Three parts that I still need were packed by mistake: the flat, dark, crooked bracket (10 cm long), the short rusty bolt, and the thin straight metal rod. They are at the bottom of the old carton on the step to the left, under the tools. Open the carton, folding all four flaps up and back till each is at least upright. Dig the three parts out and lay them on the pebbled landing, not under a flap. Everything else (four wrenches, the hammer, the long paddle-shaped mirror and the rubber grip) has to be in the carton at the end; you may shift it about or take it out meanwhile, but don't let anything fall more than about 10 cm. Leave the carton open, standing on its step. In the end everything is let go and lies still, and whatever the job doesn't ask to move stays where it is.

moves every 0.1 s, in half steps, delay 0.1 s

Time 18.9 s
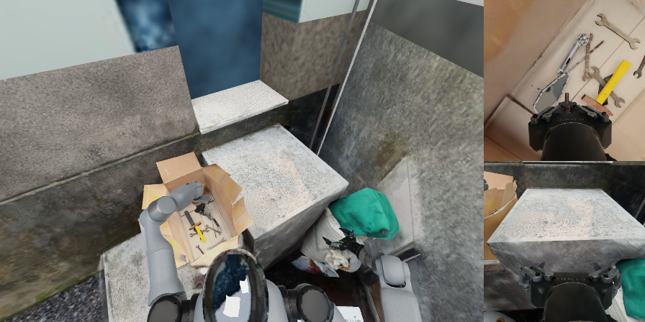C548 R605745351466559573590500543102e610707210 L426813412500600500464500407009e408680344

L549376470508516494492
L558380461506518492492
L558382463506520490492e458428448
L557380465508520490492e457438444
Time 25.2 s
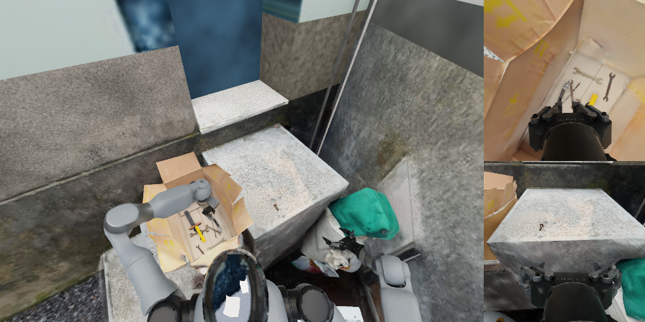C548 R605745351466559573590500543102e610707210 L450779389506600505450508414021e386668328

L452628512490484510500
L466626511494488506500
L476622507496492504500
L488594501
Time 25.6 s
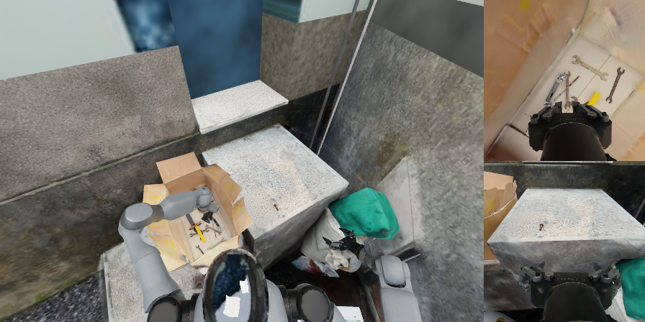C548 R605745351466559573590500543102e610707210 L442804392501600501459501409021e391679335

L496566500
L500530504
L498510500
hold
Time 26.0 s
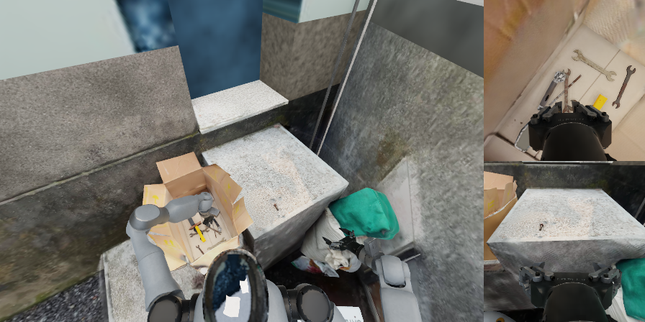C548 R605745351466559573590500543102e610707210 L441816392500600500460500408021e393687338

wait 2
L502518498
L504538494
L502548490
L500544494
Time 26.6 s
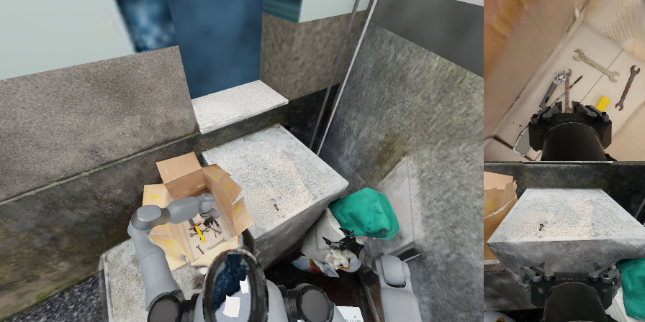C548 R605745351466559573590500543102e610707210 L442820391500600500459500409021e395688338

L500536500e521506513
L500532498e525500513
L496516500500500502478
L498504502500500500478
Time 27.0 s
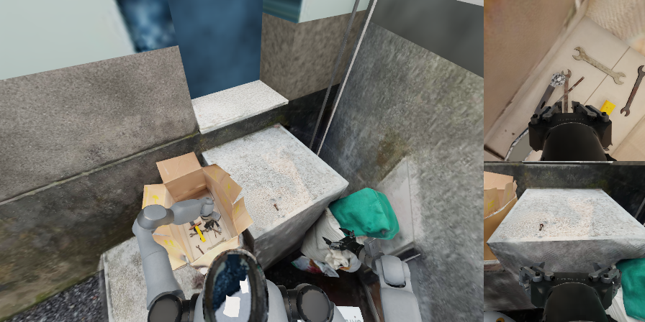C548 R605745351466559573590500543102e610707210 L442827391500600500459500409017e398691340

L502502500500500500487
L502502498500500500493
L502502498500500500493
L502502498500500500493
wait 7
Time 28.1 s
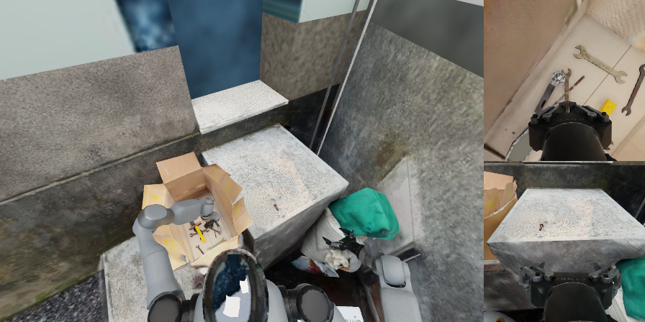C548 R605745351466559573590500543102e610707210 L442827391500600500459500409008e398690340

L498472490
L493442482
L463442534500522500493
L440462581500544500493
L411484616502550502493
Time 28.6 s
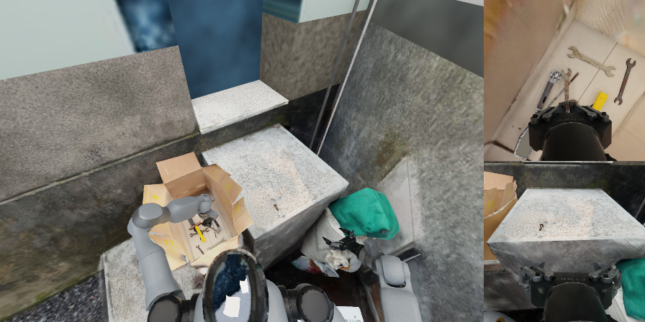C548 R605745351466559573590500543102e610707210 L438819393501600499448499415008e396686339

L405492624502550502493
L417516604502540502493
L430530587502532502493
L458542548502516502493
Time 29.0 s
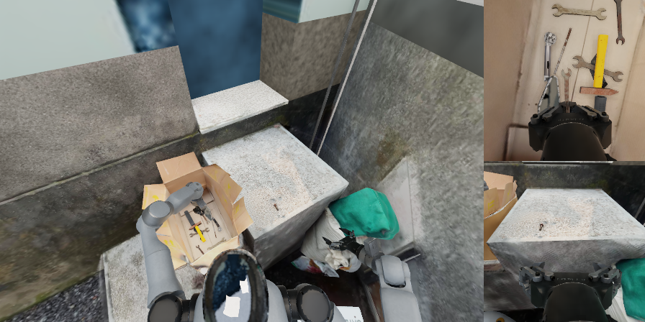C548 R605745351466559573590500543102e610707210 L424820414501600499422500438008e403691343

L477546523
L490528504500498502514e522514509
L496510500500500500514e518498507
L494494506500500502512
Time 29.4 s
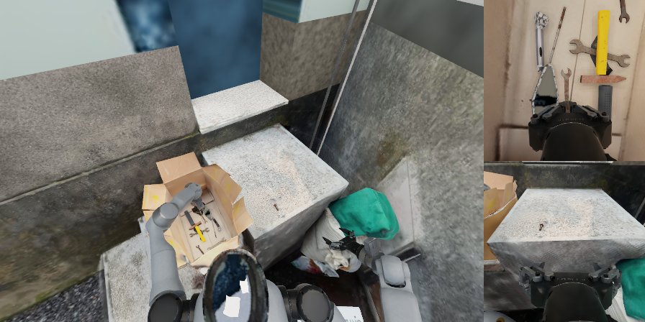C548 R605745351466559573590500543102e610707210 L421828417500600499419500441013e408698345

L494496502
L498498504
hold
hold
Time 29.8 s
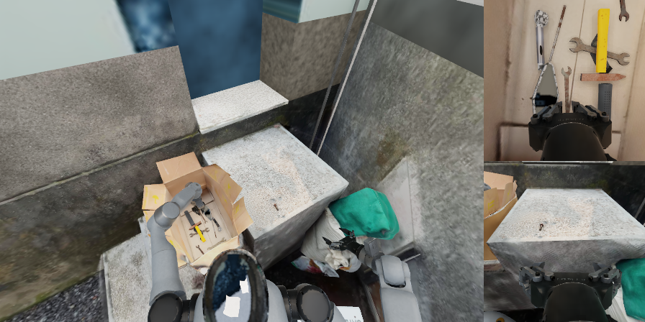C548 R605745351466559573590500543102e610707210 L420827418500600499419499441020e409697345

hold
hold
L500472500
L502444498
L529436475502510498500
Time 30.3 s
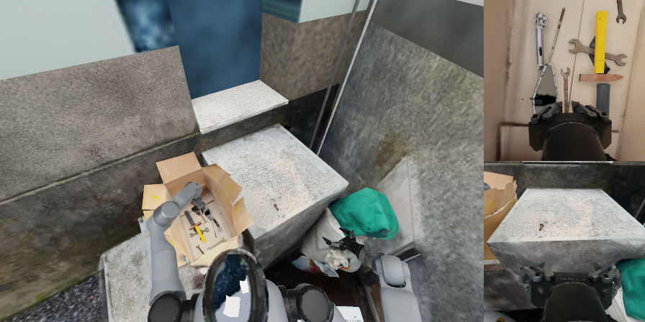C548 R605745351466559573590500543102e610707210 L420824418499600499419499441020e408695345

L557450441502518498500
L584478408498524498500
L592496398496528500500
L588502402496528500500
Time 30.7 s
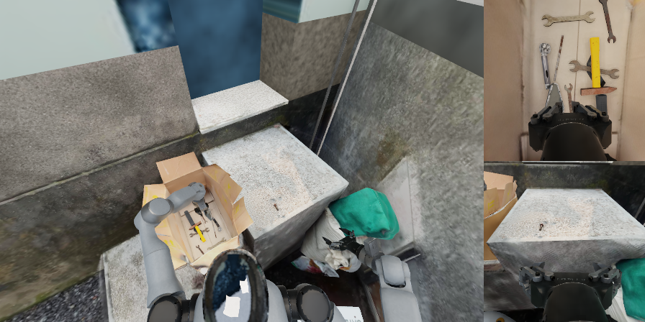C548 R605745351466559573590500543102e610707210 L431815408499600501413500451020e403682342

L582500410498524498500
L561498433500518498500
L542500450498514500500
L519498477500506500500
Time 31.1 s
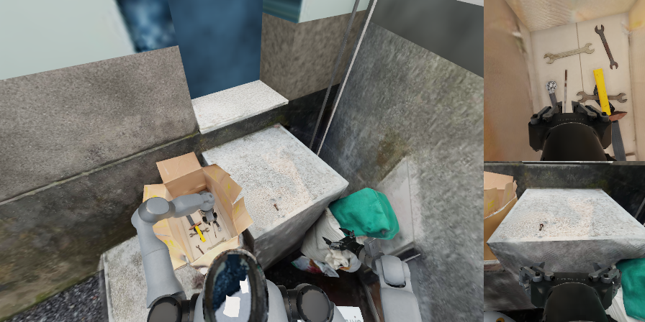C548 R605745351466559573590500543102e610707210 L445816392500600500407500464020e403677342

L508498494
hold
hold
hold
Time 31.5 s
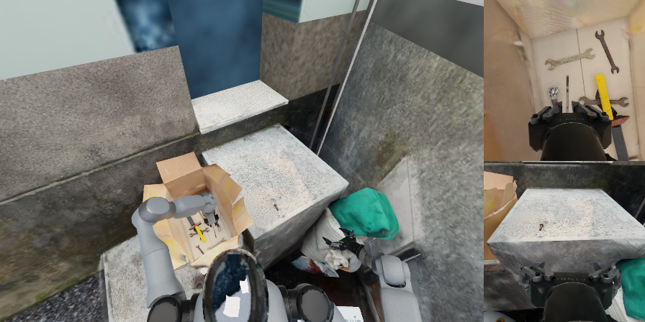C548 R605745351466559573590500543102e610707210 L447816390500600500406500465020e404676342

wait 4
L496518498
L494538496
L492550492
L494546494
L498538498
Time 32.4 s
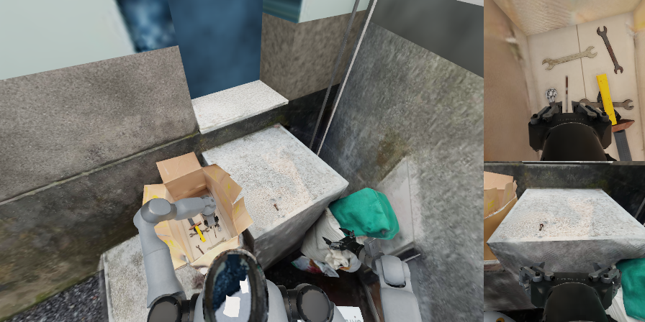C548 R605745351466559573590500543102e610707210 L446822390501600500406501465020e404680343

L496536500
L496522500498500502479
L496510500498500502479
L500502500500500500488
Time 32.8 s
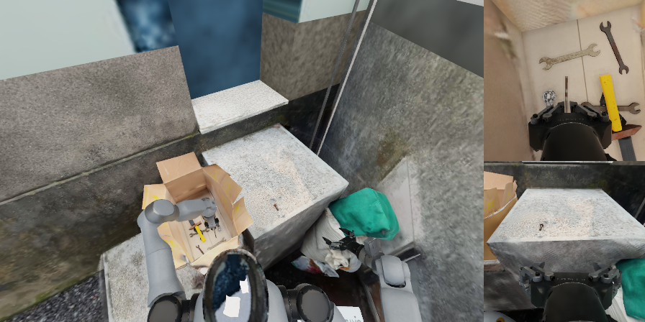C548 R605745351466559573590500543102e610707210 L446827390500600500406500465006e406684344

hold
L498502496
hold
hold
